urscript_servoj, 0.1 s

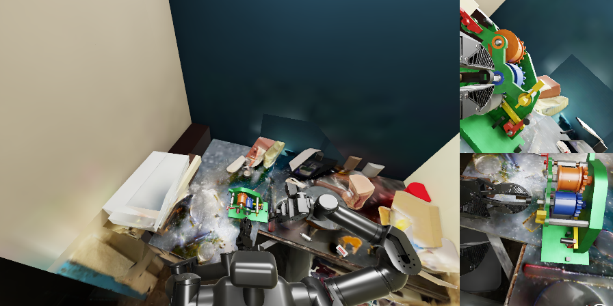R joints -155 -66 134 -126 164 31 -65, 343 -155 268, 16 30 -94, -9 -94 -32, 30. L joints -27 27 -77 -136 12 65 66, 406 -27 124, 99 -17 0, -12 -71 -69, 19. Camera -75 76 1192, 70 -1 -71, -2 -100 0
servoj([-2.7121, -1.1568, 2.3381, -2.1956, 2.8696, 0.5470, -1.1408]) # right
rq_move(182) # right
servoj([-0.4703, 0.4684, -1.3433, -2.3773, 0.2120, 1.1286, 1.1536]) # left
rq_move(208) # left

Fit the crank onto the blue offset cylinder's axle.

rq_move(179) # right
servoj([-0.4720, 0.4669, -1.3394, -2.3610, 0.2120, 1.1040, 1.1487]) # left
rq_move(255) # left
